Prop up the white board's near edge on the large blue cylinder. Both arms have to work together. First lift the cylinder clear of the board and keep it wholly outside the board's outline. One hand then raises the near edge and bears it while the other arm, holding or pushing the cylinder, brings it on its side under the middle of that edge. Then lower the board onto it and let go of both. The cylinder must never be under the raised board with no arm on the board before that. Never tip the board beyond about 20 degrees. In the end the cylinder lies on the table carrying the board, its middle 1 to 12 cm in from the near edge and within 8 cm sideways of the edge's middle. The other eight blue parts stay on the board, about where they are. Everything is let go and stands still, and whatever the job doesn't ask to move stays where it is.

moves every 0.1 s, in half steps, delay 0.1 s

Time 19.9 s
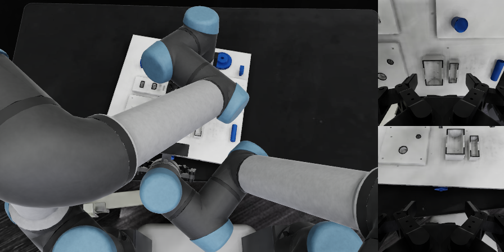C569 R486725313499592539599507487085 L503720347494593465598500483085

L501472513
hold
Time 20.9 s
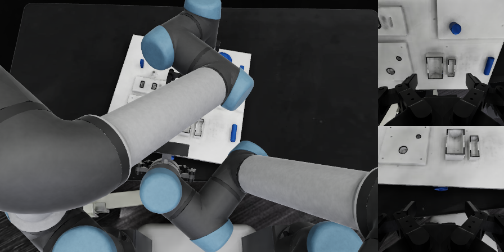C569 R486725313499592539599507487085 L503714350494593465598500482085

hold
hold
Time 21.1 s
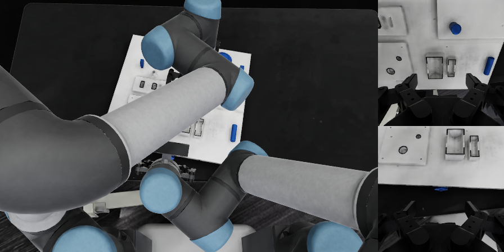C569 R486725313499592539599507487085 L503714350494593465598500482085

hold
hold
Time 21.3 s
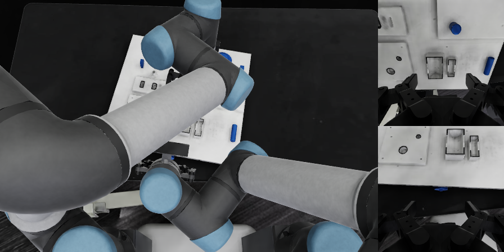C569 R486725313499592539599507487085 L503714350494593465598500482085

done
